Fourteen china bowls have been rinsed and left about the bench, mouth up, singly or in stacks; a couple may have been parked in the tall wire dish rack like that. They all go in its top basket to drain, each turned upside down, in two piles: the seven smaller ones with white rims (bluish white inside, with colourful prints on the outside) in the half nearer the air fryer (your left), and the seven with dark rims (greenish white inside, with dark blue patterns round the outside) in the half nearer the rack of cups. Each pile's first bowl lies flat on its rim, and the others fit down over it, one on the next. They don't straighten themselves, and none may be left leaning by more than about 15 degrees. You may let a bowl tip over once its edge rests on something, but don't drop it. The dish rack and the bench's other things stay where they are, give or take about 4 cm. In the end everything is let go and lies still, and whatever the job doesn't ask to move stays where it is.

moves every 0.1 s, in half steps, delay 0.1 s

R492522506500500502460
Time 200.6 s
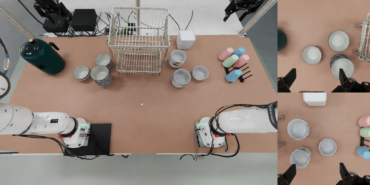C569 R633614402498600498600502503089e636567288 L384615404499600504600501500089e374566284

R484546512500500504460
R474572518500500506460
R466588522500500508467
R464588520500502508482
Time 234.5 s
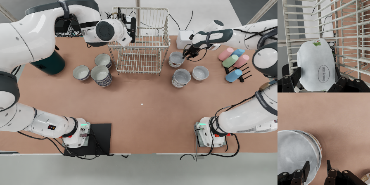C569 R605712415480598502597520484040e633581315 L476631418511559580490581442072e387567286

R494520518 L514512510
R494518520 L514508510
R494516520 L514508508
R494516520 L514508508
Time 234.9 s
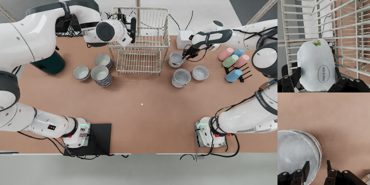C569 R605713415480598502597520484040e633582316 L476632418511559580490580441072e387568287

R494516516 L514508508
R494512514 L512504508
R496506512 L508500510
R498500510 L506494508
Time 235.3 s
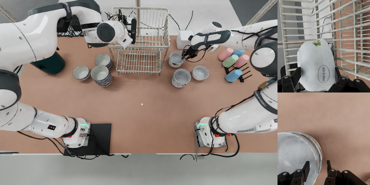C569 R604715417480598503597520484040e633583317 L477634419512560579490580441072e387568288

R500496506 L504494506
R502496500 L502494502
R502496496
R502498494
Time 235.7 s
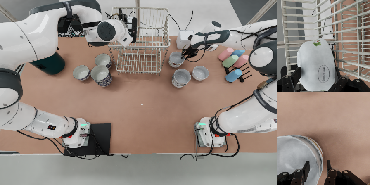C569 R604715418480598504597521484040e633583318 L478633420513559579491580441072e387568289

R502498494
R502498494
R502498494
R502498494
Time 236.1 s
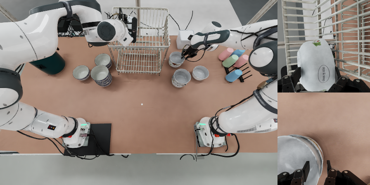C569 R604715418480598504597521485040e633583318 L478633420513559579491580441072e387568289

R502498494
R502498496
R502498496
R502498498
R502498498
R502498498
hold
R502498498500500500460 L498502498502500500517
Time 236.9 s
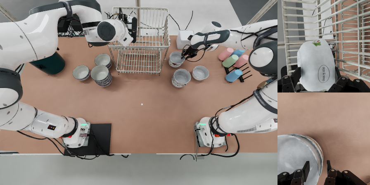C569 R604715418480598503597521485040e633583318 L478633420513559579491580441072e387568289

R502498498500500500460 L498502498502500500517
R502498498500500500461 L498502498500500500517
R502498498500500500476 L498502498500498500512
R500498498500500500491 L498502498
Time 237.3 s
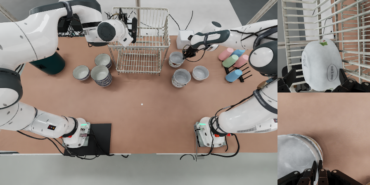C569 R604715418480598503597521485007e633583318 L478633420513559580490581442089e387568289

R500498498500500500493 L498502498
R500498498500500500493 L498502498
R500498498500500500493 L496502498
L496502498
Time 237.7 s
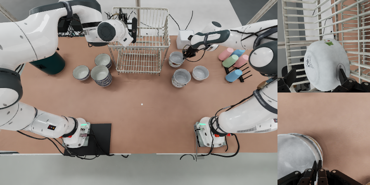C569 R604715418480598503597521485006e633583318 L478633420513559580491581442089e387568289

L498502498
hold
hold
R500486498 L498502496498500500500
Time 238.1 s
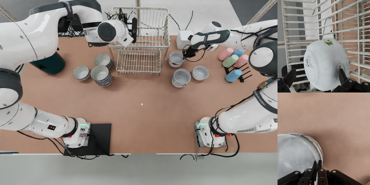C569 R604715418480598503597521485006e633583318 L478633420512559580491581442089e387568289

R500476500 L496502492496500500500
R500452498 L496502486492500500500
R500432500 L494502480490500500500
R494414490502500506493 L494496474486502502500
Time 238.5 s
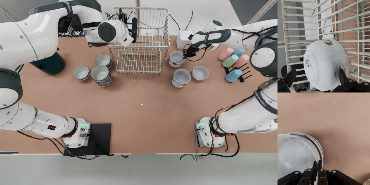C569 R604712417480598502597521485006e633582316 L478633419512559580492580441089e387568289

R490404482504500510493 L494490470486502504500
R488416480504500512493 L494486470488502504500
R478410458508498520493 L492468464490502504500
R468402442510496528493 L490452456492502504500
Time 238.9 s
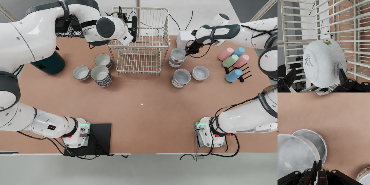C569 R604699415476597503596524487006e634576308 L478631417511563577492578437089e387567286

R460390422512494534493 L488430444492500500500
R460380406514494538493 L488416434492496496500
R464386410514494536493 L488422430490492490500
R470398416514496532493 L490434432488490488500
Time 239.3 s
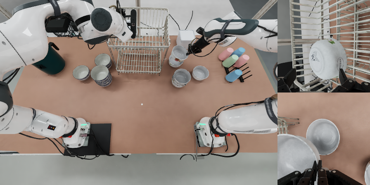C569 R598685405460591507591541492006e634570295 L477621411511565575496576435089e385566279

R472410428514496528493 L490450434486488486500
R478438452510498520493 L494472452488492490500
R478440458510500520493 L496478454486492486500
R478436458510500524493 L498478452482488482500
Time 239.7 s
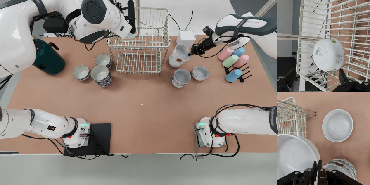C569 R595673393448585510585552497006e633565278 L476612403510567574506573432089e383564271

R474426454510498528493 L498474444480484478500
R484436466508500522493 L500476454484488484500
R484430464510500522493 L502468452486486482500
R480424460510500524493 L506466450484484478500
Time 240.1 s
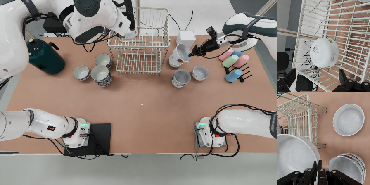C569 R591664385439578511579562501006e632564267 L475608396510571569518567428089e382564266

R474416452512498528493 L506462444482482474500
R480430464510500524493 L508468456484488480500
R478426462510500524493 L508466454484486480500
R476424458510500526493 L508466452482486478500
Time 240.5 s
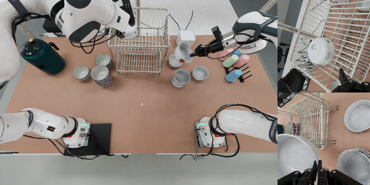C569 R589655378430571513571570505006e632564258 L474603389511574566531561427089e380564262

R470416452512498528493 L510462448480482474500
R476430464510500524493 L510468458484488478500
R470426464510500524493 L510464454484486478500
R460422464510500526493 L510462448482484476500
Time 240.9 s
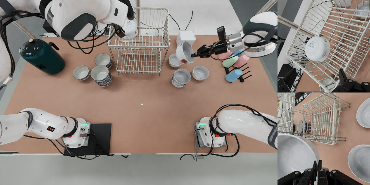C569 R586648371424563513564576509006e631566249 L474599383513577563542553426089e379564259

R454418462510498528493 L510460444480482474500
R442420466510498530493 L512452438480482472500
R432422470512498530493 L512450436480482470500
R428430476510498528493 L510452438480482470500
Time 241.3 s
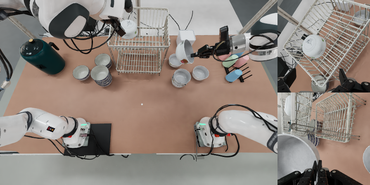C569 R579639365416553513555583514006e632567241 L474593376515580558555542428089e378564255

R420438484510500526493 L510454440480482472500
R414444492508500526493 L510456442480482472500
R408448498508500524493 L512456442480484472500
R430460506506502518493 L514466456484490478500
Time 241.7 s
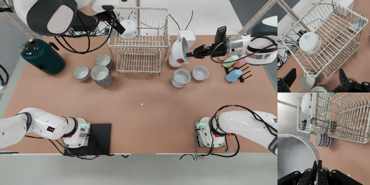C569 R568632360410541513543588520006e634569237 L473587367518582554568529433089e376564251

R428462508504502516493 L512466456484490478500
R424460510506502518493 L514464452482488476500
R412454510506502520493 L514460446480486472500
R430464512504502516493 L514464456484490478500
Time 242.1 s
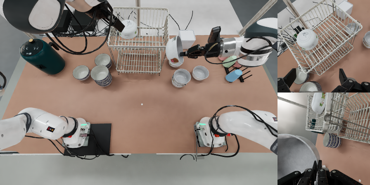C569 R555627358406532512534591524006e635569236 L473581360522584550577516439089e375565248

R426466514504502516493 L512462454484490476500
R422464516504502518493 L512462450482488476500
R408460518504502522493 L514458444480486472500
R424470520502502516493 L514464454484490478500
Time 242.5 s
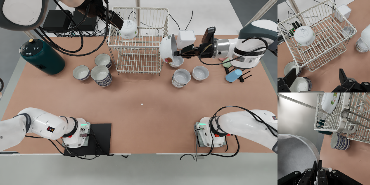C569 R546623356404526512528592527006e635569236 L473577355526584547583506444089e374565246

R418470522502500516493 L514462454486490476500
R414464526502500518493 L514460450484488476500
R400456528502500522493 L514456444482486472500
R416466530500500516493 L512464454484492478500
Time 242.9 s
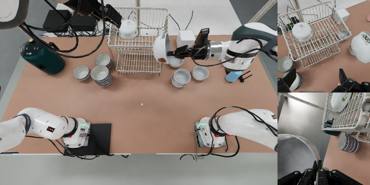C569 R536620353402518512521593530006e635569238 L473572348530584545588494452089e373566243

R410466528500498516493 L512464456486492478500
R406464530500500518493 L512466456484490476500
R394458528502500522493 L514464452482488474500
R412468528500500518493 L514470460486492480500
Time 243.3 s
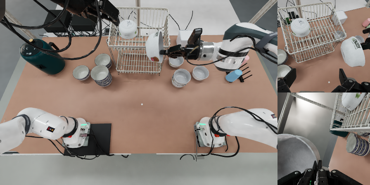C569 R526616352401510510513594533006e634567242 L473567342534584542590483461089e372567241

R408468526500498516493 L512476468488494482500
R404466528500500518493 L514484474490496482500
R394458528500500520493 L516488476488496482500
R408468528500500516493 L514492482490498486500
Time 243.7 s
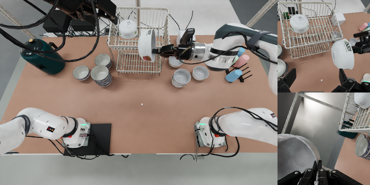C569 R513611351400501508504593536006e632566248 L473564338538583541591474468089e371567239

R404468526500498516493 L512502488492500488500
R402466528500500520493 L512510494494502490500
R392462526500500522493 L512516498494502490500
R408470526498500518493 L512514498496504492500
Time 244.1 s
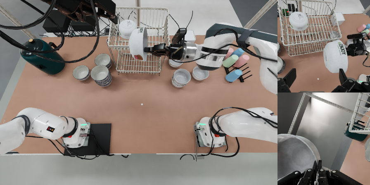C569 R504608350400494507497592539006e630565254 L473565337539583540591471471089e371567238

R408472526496498516493 L512508498498504492500
R412472528496500516493 L514500498500504492500
R414472528496500516493 L514496498500504490500
R418474526496500514493 L514496498500504490500
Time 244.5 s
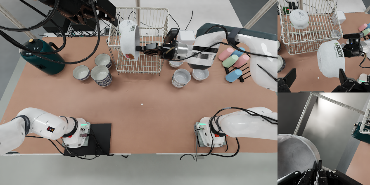C569 R493604349401486504489590541006e627564261 L473566337538584539592471472089e371567238

R432480526496500512493 L516496498500506490500
R440482528496502510493 L510498500500504494500
R446484528496502510493 L506500502
R450484526494502508493
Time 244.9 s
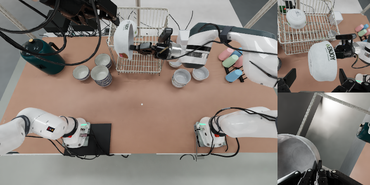C569 R487602349402482503485589543006e625565266 L475566336542582538590467472089e370568237

R452486524494502508493
R454486524494502508493 L498498504
R454486524494502508493 L498498504
R454488524494502508493
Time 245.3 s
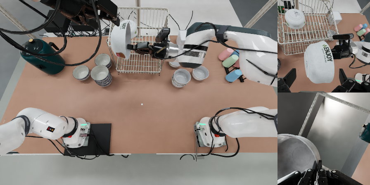C569 R484601349402480502483589543006e624565269 L475566337543582538590467470089e370568237

R460490526494502506493
R464492526492502506493
R470492526492502504493
R472492526492504504493
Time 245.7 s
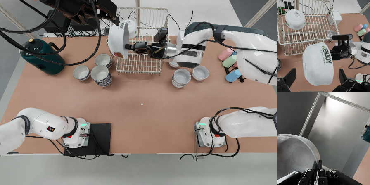C569 R482600349402479501482588543006e624565270 L475566337543582538590467470089e370568237

R474492524492504504493
R474494524492504504493
R476496520494502504493
R480498516
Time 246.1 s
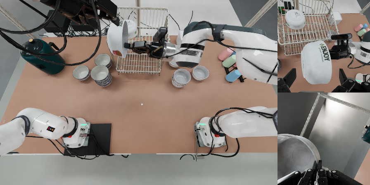C569 R481600350403478503481589541006e623565272 L475566337542582538590467470089e371568237

R488500512
R496500506
hold
R504496496
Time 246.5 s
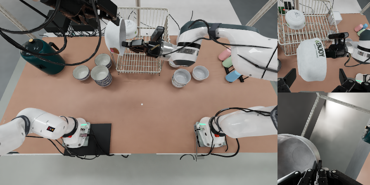C569 R478600352403477504480589540006e622566275 L475566337542582538590467470089e371568237

R506496494
R506496494
R506496494
R506496494
R506496494 L500508502
R506498494 L498514504500500498500
R506500494 L498522508
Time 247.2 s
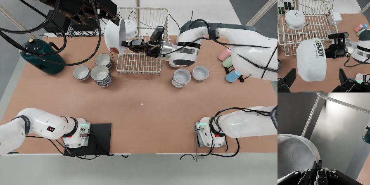C569 R478600352403477504480589541006e622566275 L475566337543582538590467470089e371568237

R506502496 L498532512498500496500
R506504496 L500536516
R504506496 L498536518
R504504498 L496528516
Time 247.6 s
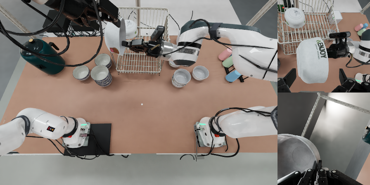C569 R479599352403477504481589541006e622566274 L475570338543583537590466471089e371568237

L496524514
L498522512
L498518510
L498520508
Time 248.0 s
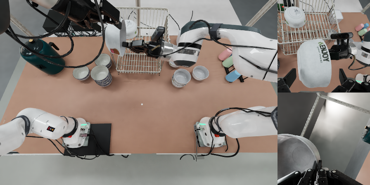C569 R479600351403477504481589541006e622565274 L476572340543583536590466472089e371568237

L500522508
L500518508
L500516506
L500514504
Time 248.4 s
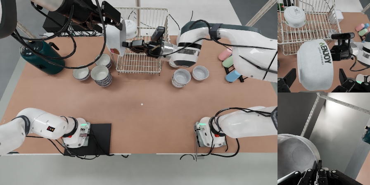C569 R479600351403477504481589541006e622565274 L476574341543583536590466472089e371568237

L500512504
L498510502
L498508502
L498508500
